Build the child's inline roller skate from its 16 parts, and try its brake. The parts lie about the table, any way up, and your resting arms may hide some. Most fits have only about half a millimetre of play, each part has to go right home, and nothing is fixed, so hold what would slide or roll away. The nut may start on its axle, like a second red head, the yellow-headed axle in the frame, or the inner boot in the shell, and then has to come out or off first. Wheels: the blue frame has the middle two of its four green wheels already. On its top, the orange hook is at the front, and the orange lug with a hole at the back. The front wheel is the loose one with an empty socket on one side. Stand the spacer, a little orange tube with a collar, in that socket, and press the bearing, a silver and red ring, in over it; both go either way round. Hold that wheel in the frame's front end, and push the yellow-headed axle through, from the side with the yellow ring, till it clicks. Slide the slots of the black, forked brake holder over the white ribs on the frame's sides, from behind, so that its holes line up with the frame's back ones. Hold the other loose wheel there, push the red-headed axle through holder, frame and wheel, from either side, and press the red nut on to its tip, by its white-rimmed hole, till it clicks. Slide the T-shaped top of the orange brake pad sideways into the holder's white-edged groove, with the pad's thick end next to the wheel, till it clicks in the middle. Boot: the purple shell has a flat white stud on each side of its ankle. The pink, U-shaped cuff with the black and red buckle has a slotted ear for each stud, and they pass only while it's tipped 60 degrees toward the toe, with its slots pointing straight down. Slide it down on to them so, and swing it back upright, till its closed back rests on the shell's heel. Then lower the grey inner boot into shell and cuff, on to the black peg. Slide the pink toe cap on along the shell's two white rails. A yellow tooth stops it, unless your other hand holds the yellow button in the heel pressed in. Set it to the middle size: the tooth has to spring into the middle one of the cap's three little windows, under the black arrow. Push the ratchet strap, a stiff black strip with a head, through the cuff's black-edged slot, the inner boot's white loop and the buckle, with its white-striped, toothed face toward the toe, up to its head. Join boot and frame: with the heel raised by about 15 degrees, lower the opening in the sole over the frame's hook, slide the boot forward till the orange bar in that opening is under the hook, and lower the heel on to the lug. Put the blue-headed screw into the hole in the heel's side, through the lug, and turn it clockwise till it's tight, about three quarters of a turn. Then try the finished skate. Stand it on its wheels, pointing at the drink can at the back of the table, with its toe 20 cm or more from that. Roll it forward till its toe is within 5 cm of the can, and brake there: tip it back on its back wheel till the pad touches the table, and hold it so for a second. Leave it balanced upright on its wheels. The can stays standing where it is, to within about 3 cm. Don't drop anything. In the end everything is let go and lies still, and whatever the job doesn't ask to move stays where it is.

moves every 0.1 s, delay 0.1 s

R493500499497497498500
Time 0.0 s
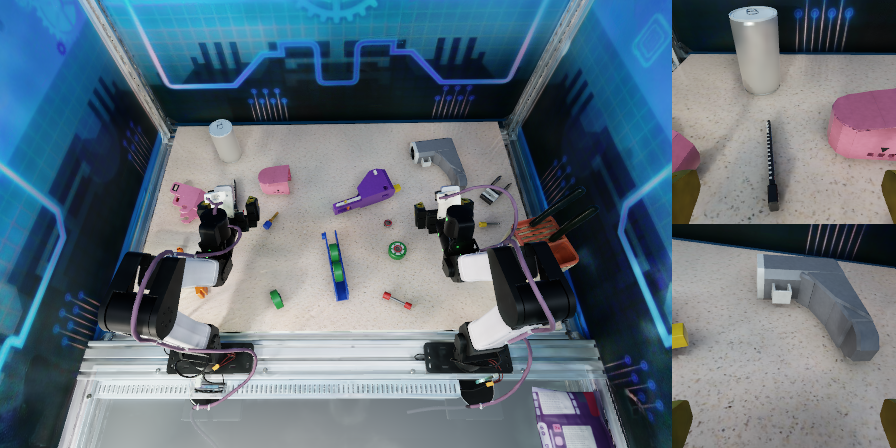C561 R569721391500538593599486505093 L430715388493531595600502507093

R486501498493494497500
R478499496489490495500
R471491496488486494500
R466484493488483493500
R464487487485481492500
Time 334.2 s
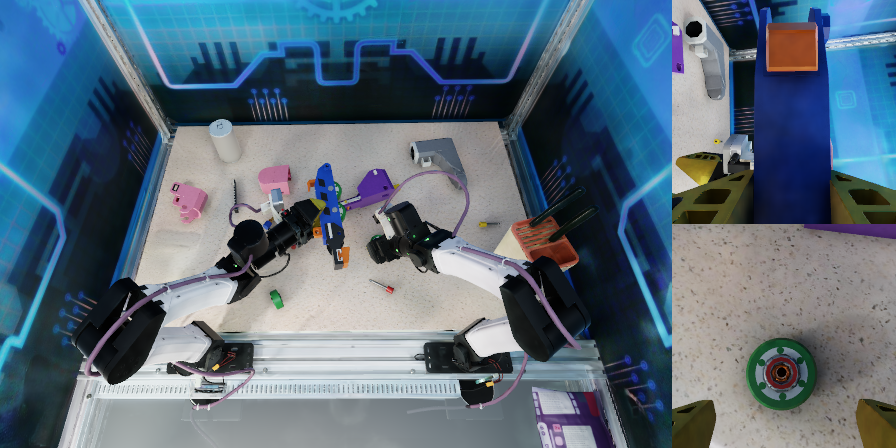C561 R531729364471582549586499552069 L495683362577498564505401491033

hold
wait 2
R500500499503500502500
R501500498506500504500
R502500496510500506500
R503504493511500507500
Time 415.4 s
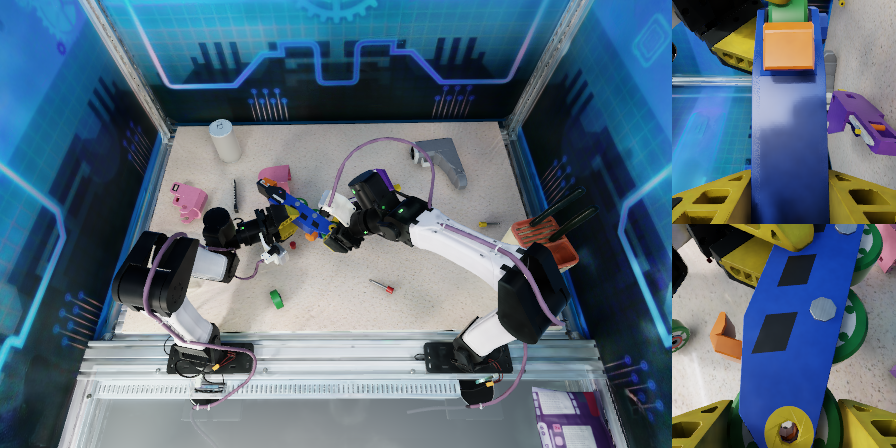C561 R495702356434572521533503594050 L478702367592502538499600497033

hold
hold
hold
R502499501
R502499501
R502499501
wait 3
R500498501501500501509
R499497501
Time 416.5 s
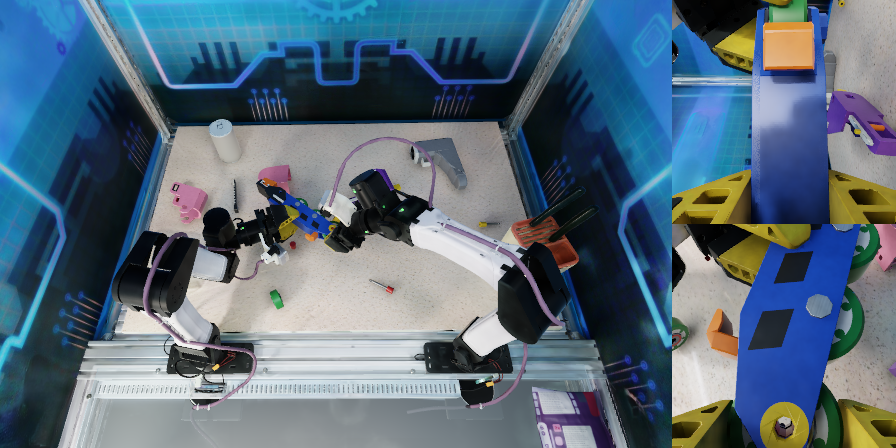C561 R496702356434572521533503594050 L478702367592502538499600497033

R499497501501500501514
R499497501
R499498500501500501496
R499501500500500500491 L500497501
R499503500500500500495 L500497501
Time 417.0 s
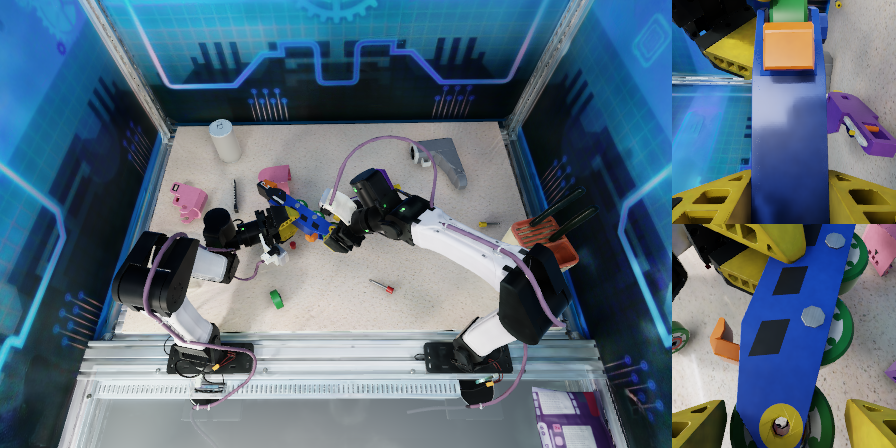C561 R496701357434571522533502594055 L478703367592503538498600495033

R499503500 L500496501
R499503500 L501497501
R500503499 L501497501
R500504499499500499505 L500497501
R500504499499500499505 L500497501
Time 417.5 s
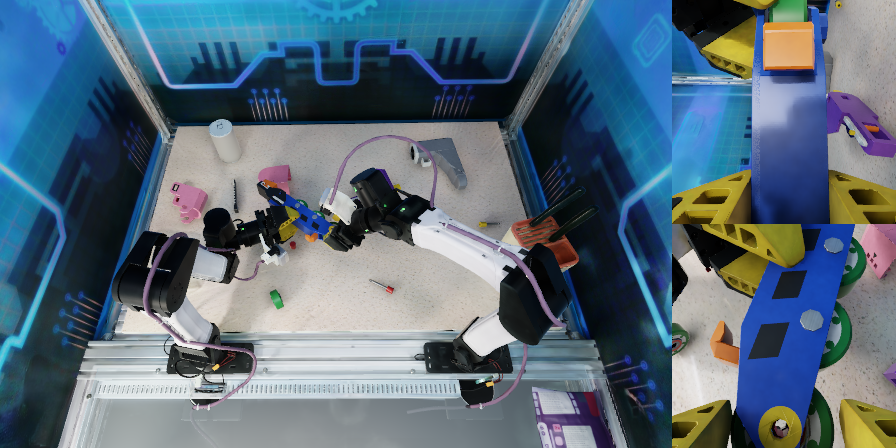C561 R495701357433571522533502594053 L478703367592503538498600495033

R500504499 L500497501
R500504499 L500497501
R501504499 L500497501
R501504499 L500497501
R501504500499500499505 L500497501
R501504499499500499505 L500497501
R501504499 L500497501
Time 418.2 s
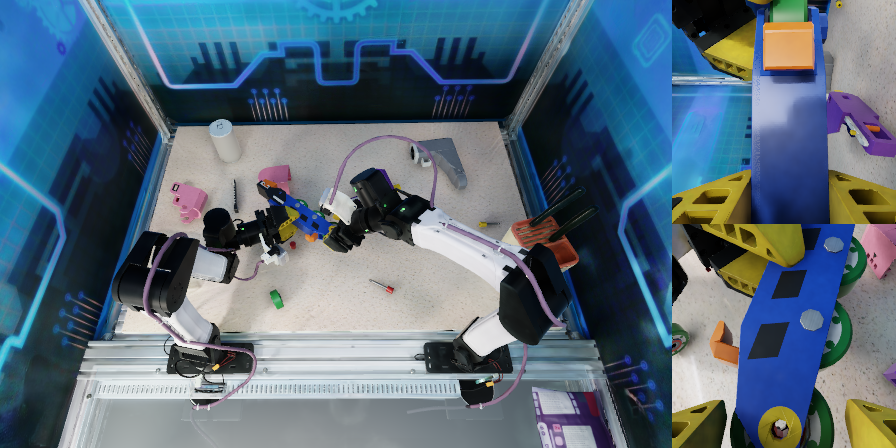C561 R495701357433571522533502594060 L478703367592503538498600496033

R500504499 L501498501
R501504500
R501504500
R506498498499500499526
R511492495499500499526
R516487493499500499514
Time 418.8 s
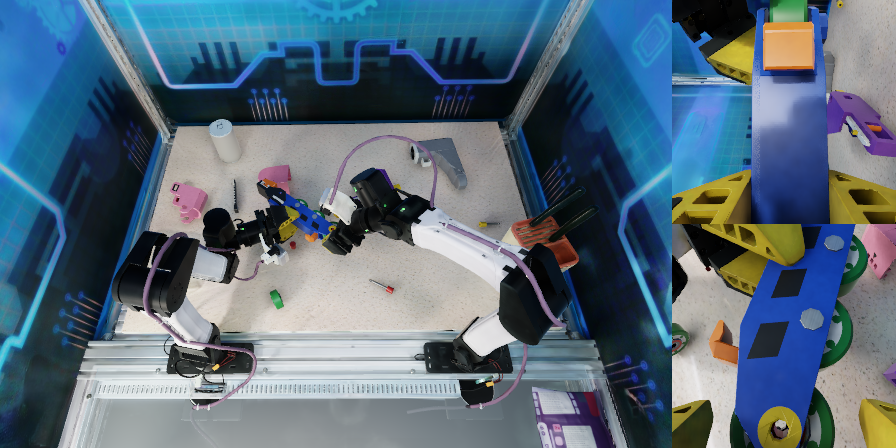C561 R496701357433571522533502594079 L478703367592503538498600496033

R520480491
R520475490
R518474490
R513479492
R508484494
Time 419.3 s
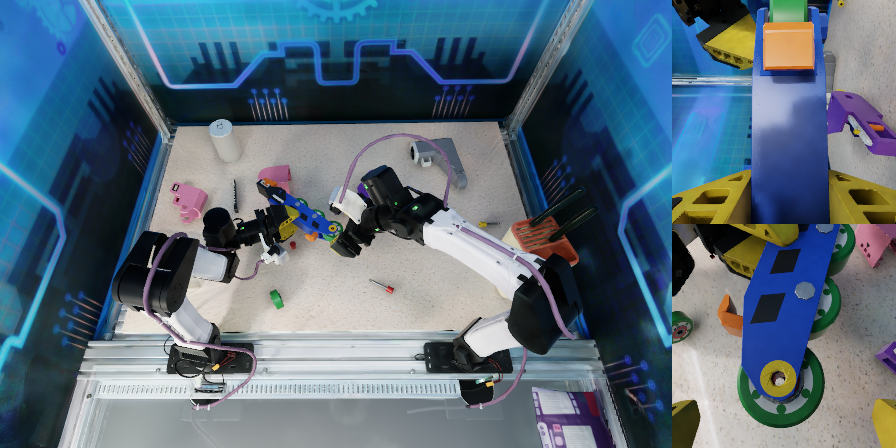C561 R502698355435572522534503594085 L478702367592503538499600497033

R504486496
R502485497
R502484498502499502500
R502484498502499502500
R501485499502499502500
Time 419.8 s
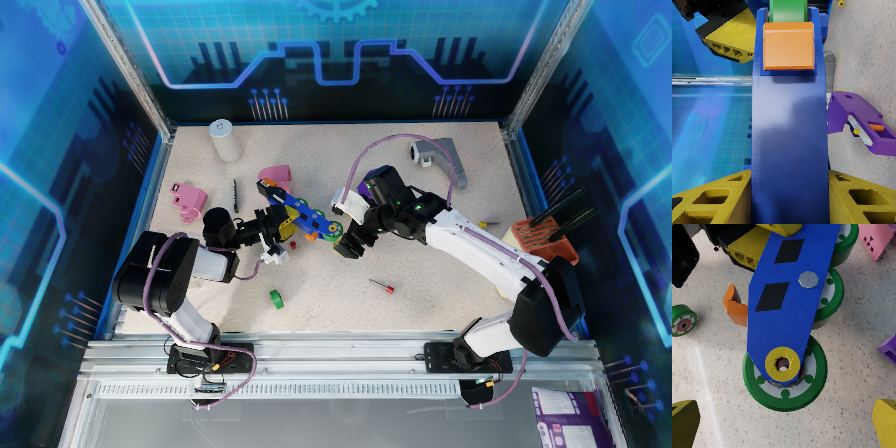C561 R503697354435573521534503594085 L478702367592503538499600497033

R501490499
R500497499
hold
R500502500
hold
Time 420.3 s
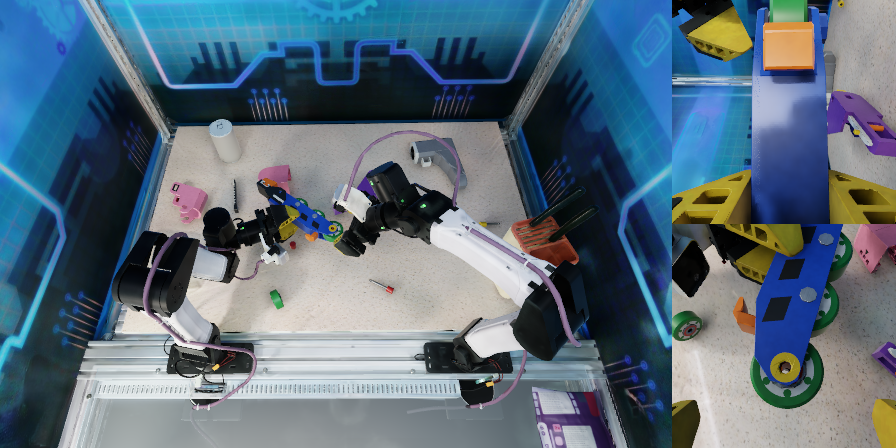C561 R503693354434572521533502594085 L478702367592503538499600497033

hold
R505502503501505500500
R511503505501510501500
R519507507501517501500
R526512511501523500500
R530516515501527499500
R531517519501530499500
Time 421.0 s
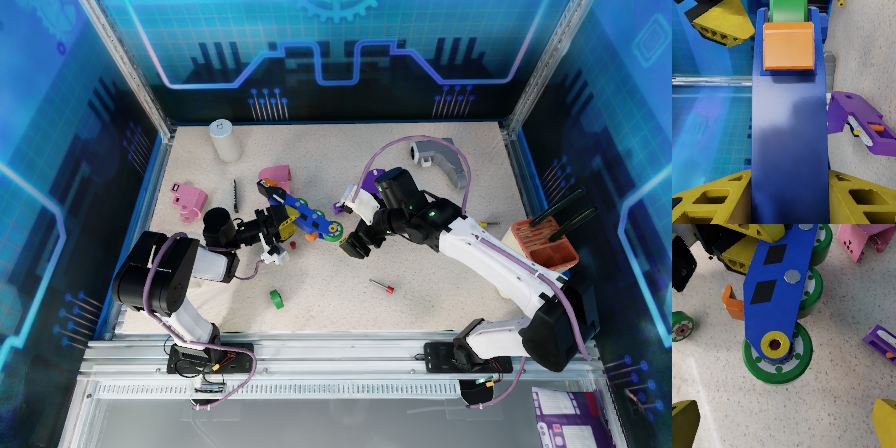C561 R508694354436571529543503590085 L478702367592503538499600497033

R533517520502532500500
R535515521502533500500
R536515521503534500500
R537514522503535500500
R537515521503535500500
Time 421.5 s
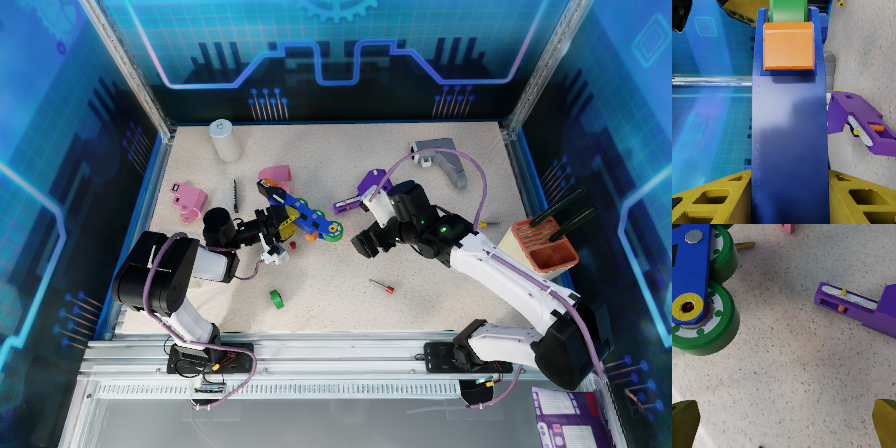C561 R520699358451572549572502570085 L478702367592503538499600497033

R539515521503536500500
R540515521504536500500
R541515520504536500500
R541515519504536500500
R541514518505535500500
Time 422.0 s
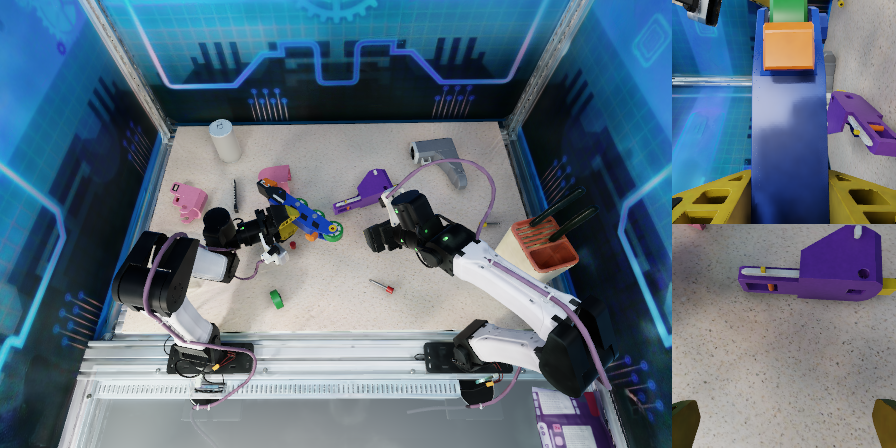C561 R531704363470573562590501543085 L478702367592503538499600497033

R542515517505535500500
R543516516504536499500
R543517516504536499500
R543520515503536498500
R544522513503535497500
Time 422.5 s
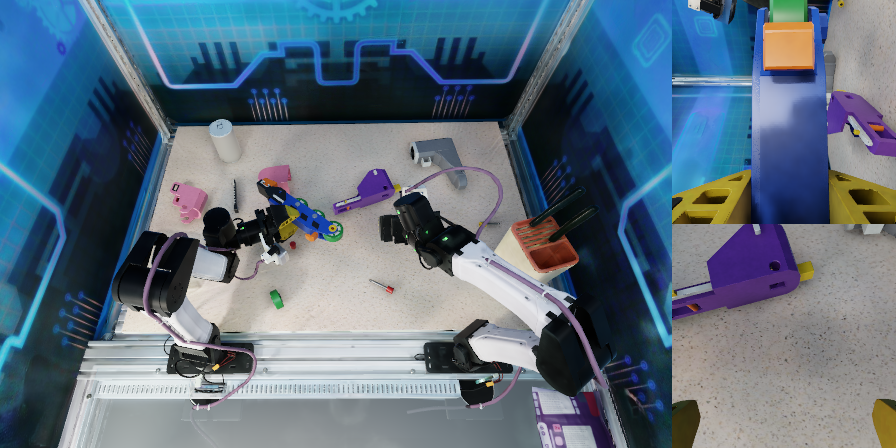C561 R543707369493571570600502508085 L478702367592503538499600497033

R544522511503535497500
R545521510503535497500
R545521510503535497500
R545519509503535496500
R544517509503535496500
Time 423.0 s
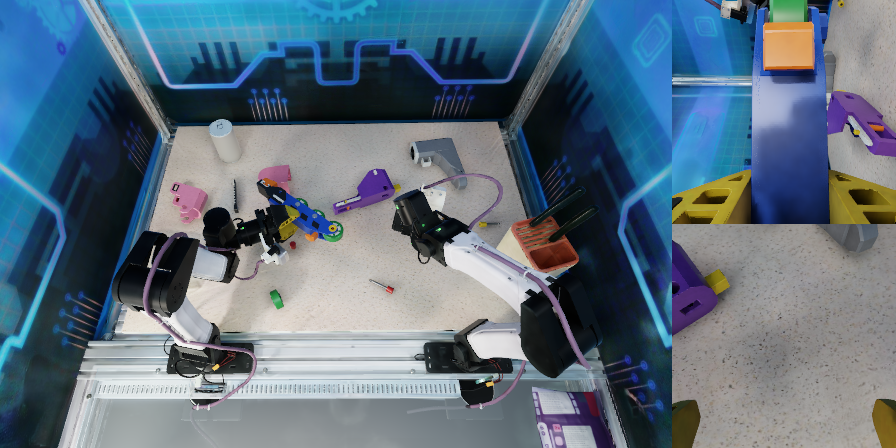C561 R556714373519572567596501472085 L478702367592503538499600497033

R543513509504534496500
R543510509504534495500
R543510507504534494500
R544511505503534494500
R544512503502533493500
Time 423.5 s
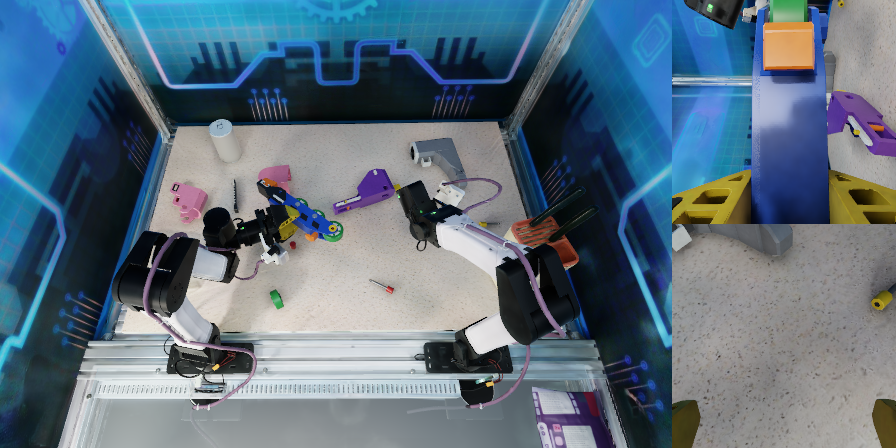C561 R568719378541572556579503439085 L478702367592503538499600497033

R544512501501533493500
R543513500501532493500
R543513499500532492500
R542513496499531492500
R538512495498528491500
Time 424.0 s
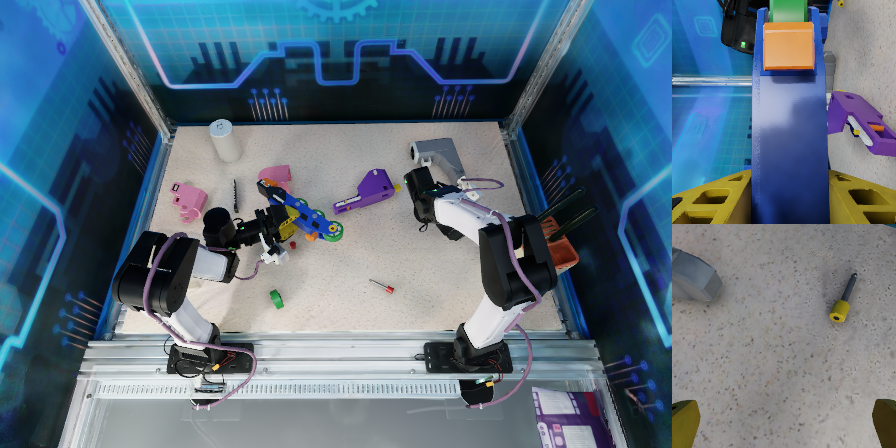C561 R581724384558572539551506414085 L478702367592503538499600497033

R532509492498522491500
R528508490497518491500
R525507489496516491500
R523506490496514490500
R521506490495512490500
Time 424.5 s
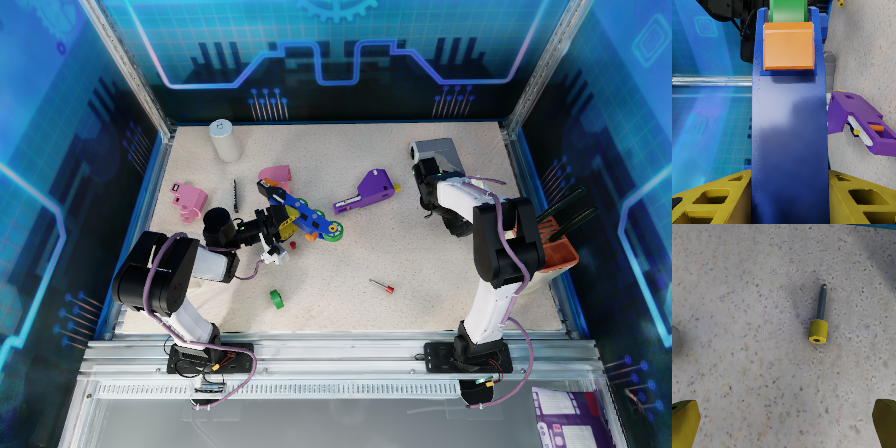C561 R589727386564572525529507405085 L478702367592503538499600497033

R518505488495509490500
R518505489494508490500
R519505489494509490500
R520506491494509490500
R518505489494508490500
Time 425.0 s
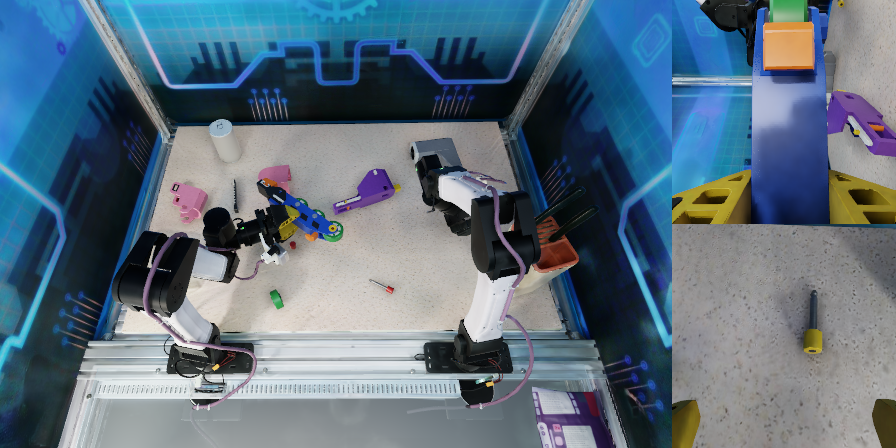C561 R592728386566572519519508402085 L478702367592503538499600497033

R515504488494505490500
R512503487494503490500
R511503488494502490500
R511503488493502490500
R511503488493502490500
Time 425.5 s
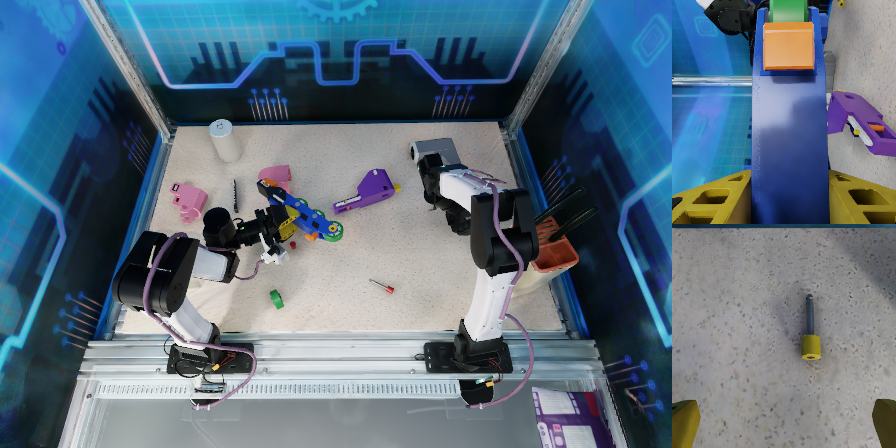C561 R594728386567572516515508401085 L478702367592503538499600497033

R510502490494502491500
R507499493496501493500
R505497497499500496500
R503497499
hold
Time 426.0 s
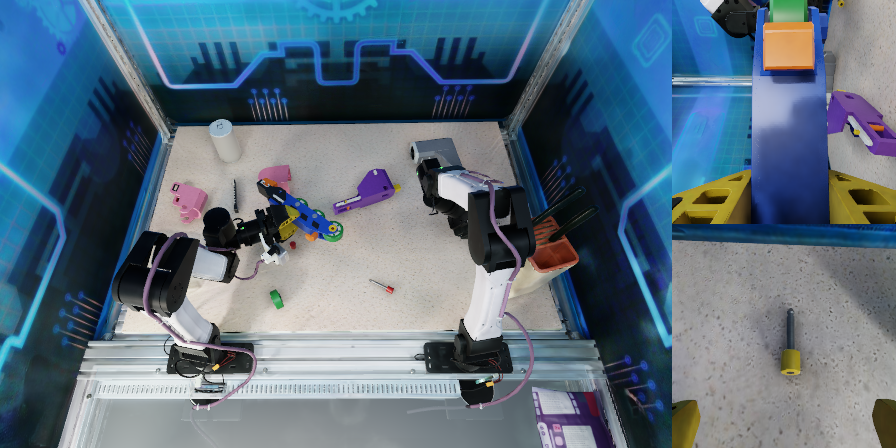C561 R596729384573567511514501401085 L478702367592503538499600497033

hold
hold
hold
R504509500500501501460
R509517500501502500460
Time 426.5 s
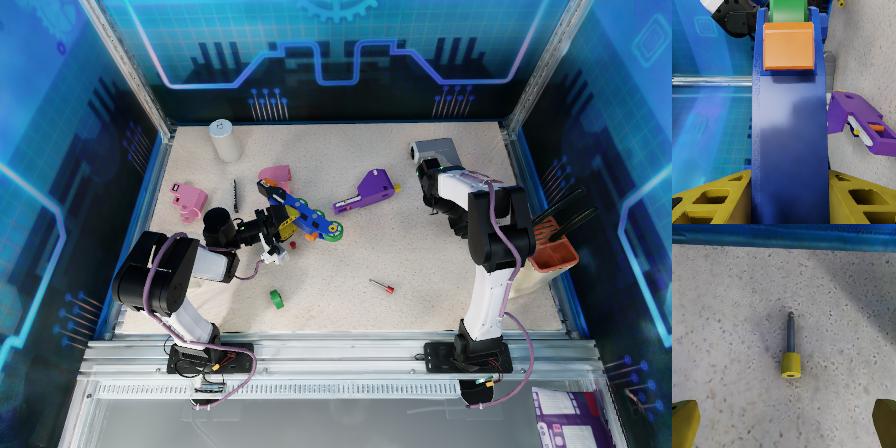C561 R597729384574567511514501401077 L478702367592503538499600497033

R513523500501502500464
R513527500500502500484
R509523502500501500491
R507519504
R507515504
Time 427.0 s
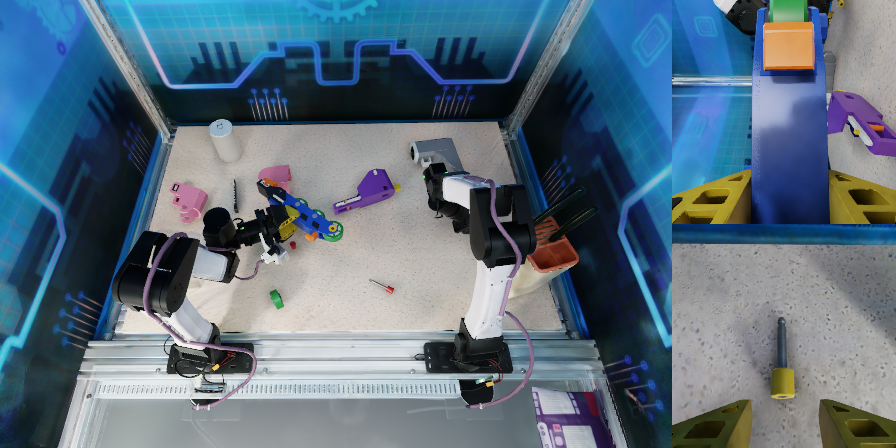C561 R601734383574567509510502401032 L478702367592503538499600497033

R507515502
R506514502
R506514502
R506513502
R507514501
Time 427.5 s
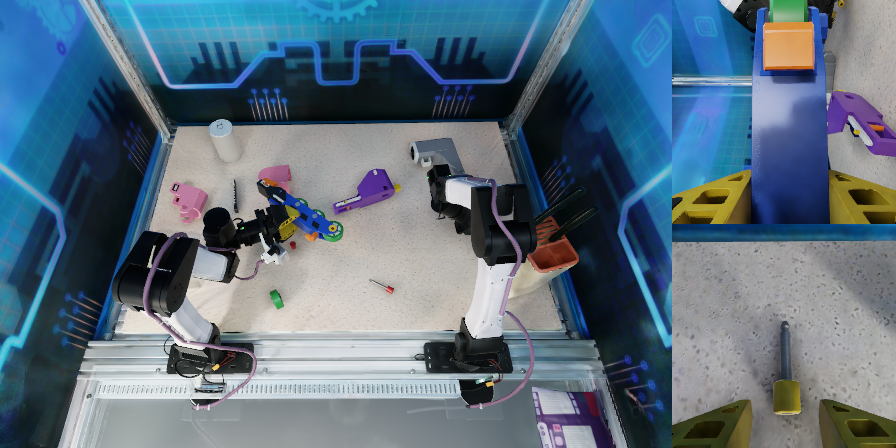C561 R604737384574567509510503401032 L478702367592503538499600497033

R506512501
R503511501
R501509501
R500508500
R500508500
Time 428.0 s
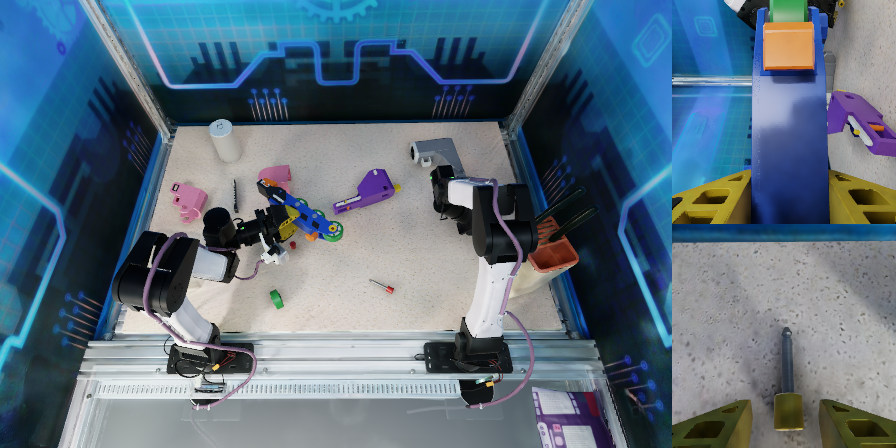C561 R605738384574567510510503401032 L478702367592503538499600497033

R500508499
R500507499
R500504500
hold
hold
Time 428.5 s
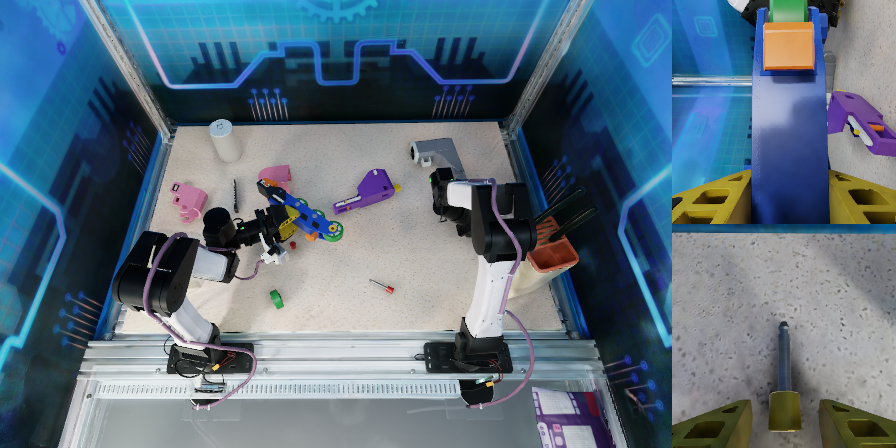C561 R605741384574567509511502401032 L478702367592503538499600497033

hold
hold
hold
R499500500500500500473
R498500501500500500473
R498492501500500501488
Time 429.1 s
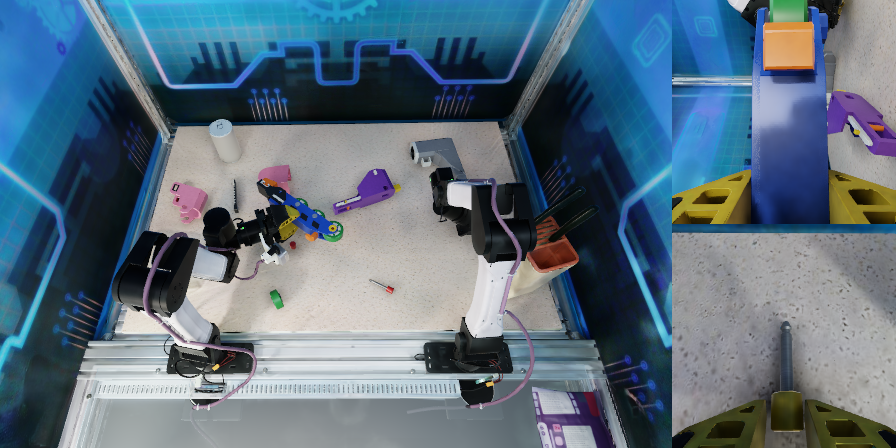C561 R605741384574567510511502401016 L478702367592503538499600497033

R498484501500500501492
R498477501500500501492
R498471501501500501492
R498471503
R498473504504500501490
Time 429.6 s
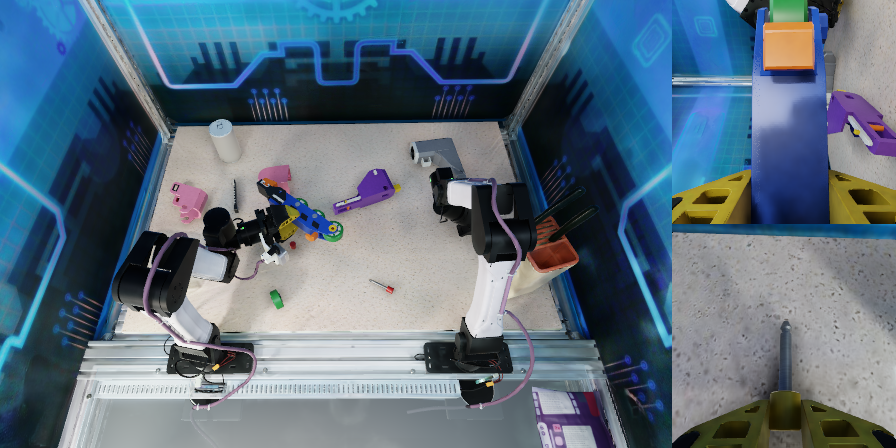C561 R605740383574567508511499401014 L478702367592503538499600497033

R498477505504500501490
R498479506504500501490
R498480507504500501490
R498480507504500501490
R498482506504500501490
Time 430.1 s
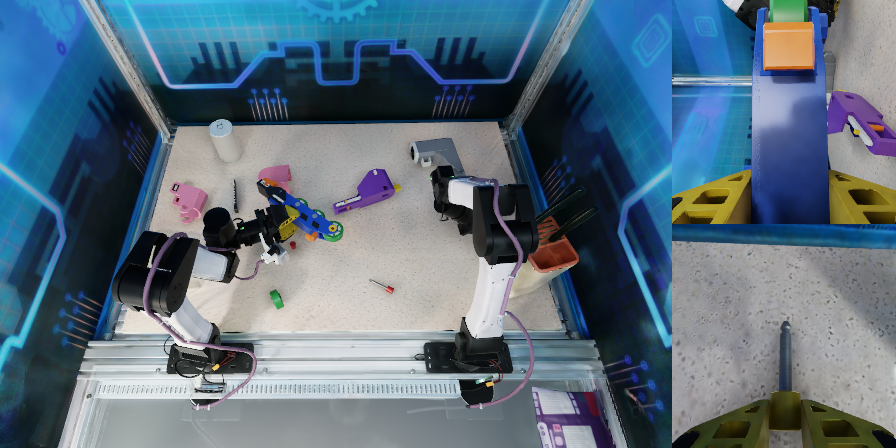C561 R605737383574567508511499401014 L478702367592503538499600497033

R498489503
R498497500
R499502499
R499503499
R499503500
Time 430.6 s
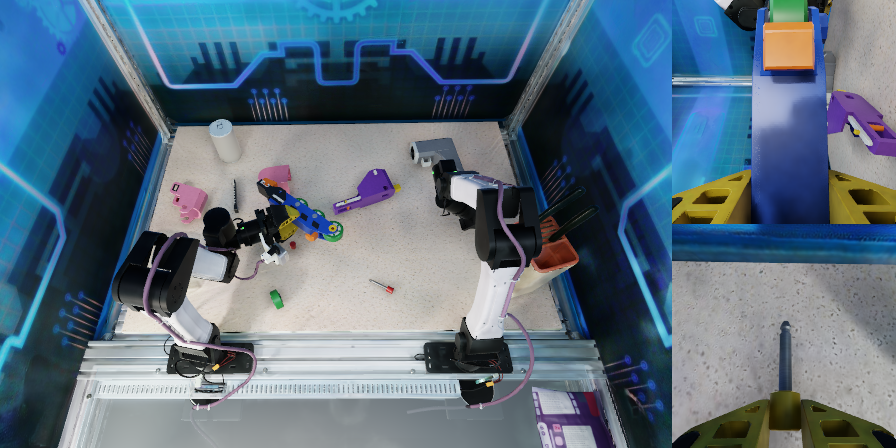C561 R605733384574567510511502401014 L478702367592503538499600497033

R499503500
R499503500
R499502500
R499503500
R500502500
R500502500
hold
R489496498501499505490
R478490496502498509490
R467483493503497514490
R458476492504496517490
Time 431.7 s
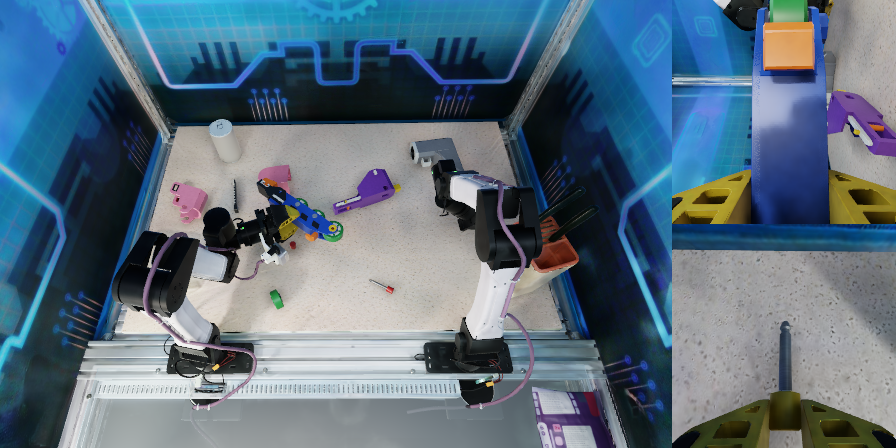C561 R603733384570570510511503401014 L478702367592503538499600497033

R464478492503497515490
R464481490502497516490
R462482489501497517490
R461481488500497518490
R458477489501496519490
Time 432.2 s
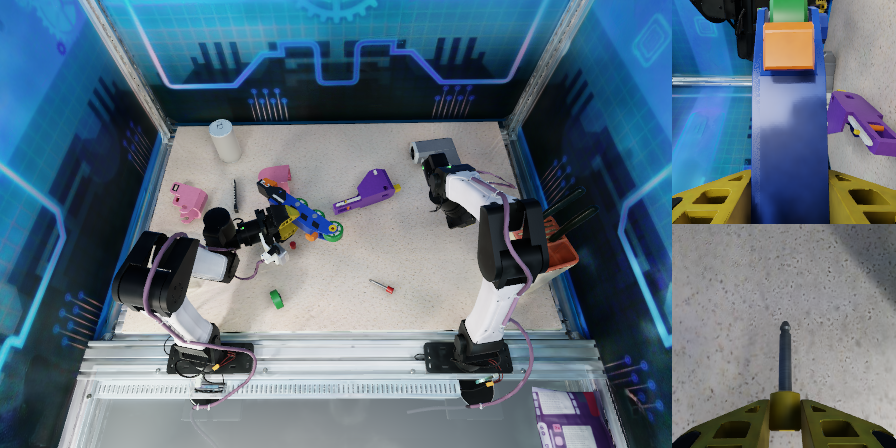C561 R588725381555582516515509402014 L478702367592503538499600497033

R457476489500496519490
R458478487499496519490
R456478487499496519490
R456479486498497520490
R457479486498497519490
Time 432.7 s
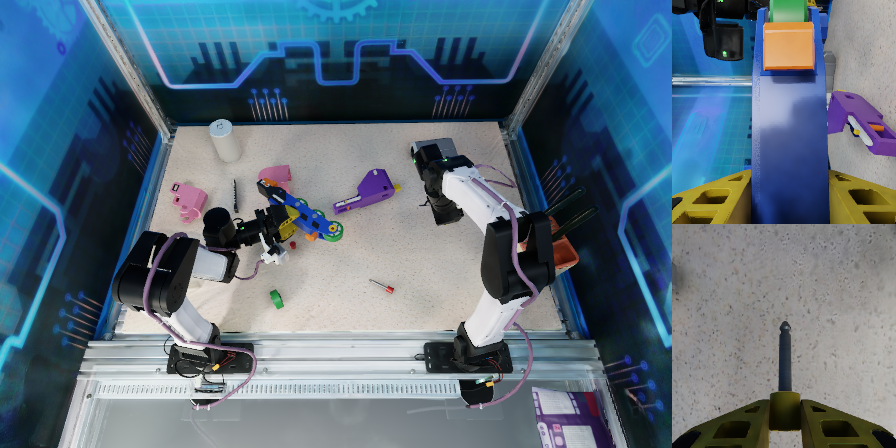C561 R573718378535592519517514402014 L478702367592503538499600497033

R456478486498496520490
R455477485497496520490
R456476485497496520490
R455475485496496520490
R454476484495496520490
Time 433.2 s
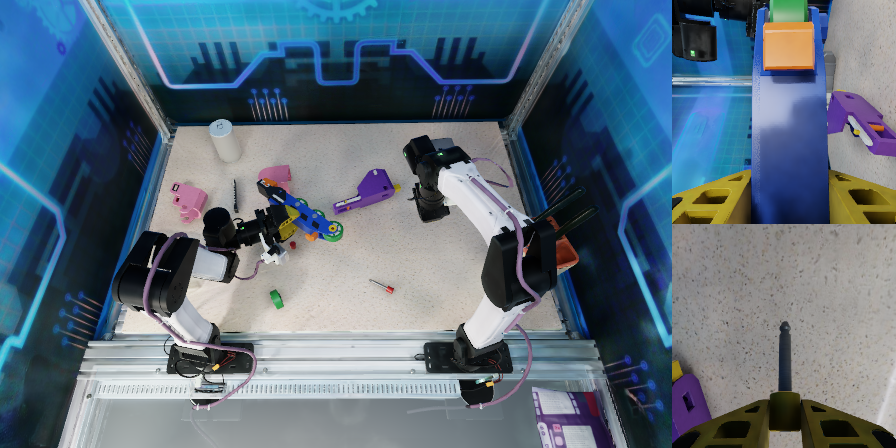C561 R558710375513597518518516403014 L478702367592503538499600497033

R455476484495496519490
R454476484495496520490
R454477483494495520490
R456478483493495520490
R454477484492495520490
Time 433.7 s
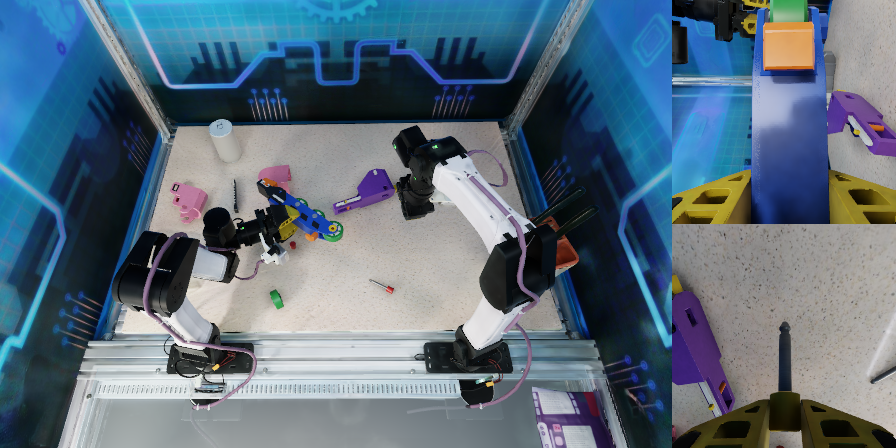C561 R542702371492599514520516403014 L478702367592503538498600497033

R453478484491495520490
R454481484490495519490
R453485484488494518490
R452486483487494518490
R453485484488494518490
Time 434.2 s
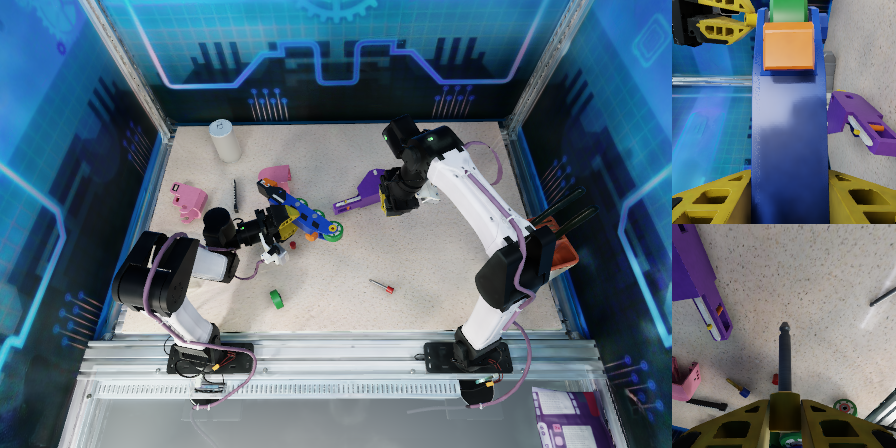C561 R527692367471595508522515404014 L478702367592503538498600497033

R453483483487494518490
R452482484487494518490
R456484485487494517490
R457485484487494516490
R461486485487494515490
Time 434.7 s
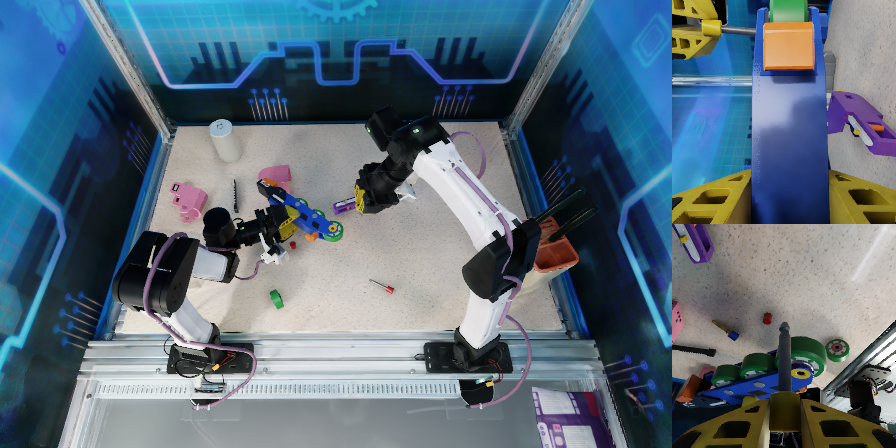C561 R512685363454589496526510404014 L478702367592503538498600497033

R465487487488494513490
R469489488489495512490
R473492488489495510490
R476493489490496509490
R480495491492496508490
